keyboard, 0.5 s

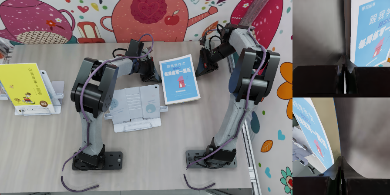R 230 765 401, -59 81 -5, 81 59 7, 0. L 58 798 387, 72 68 14, 69 -73 1, 0. Camera 810, -1 94 35, 100 1 0

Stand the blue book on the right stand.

R> w1 L> r1
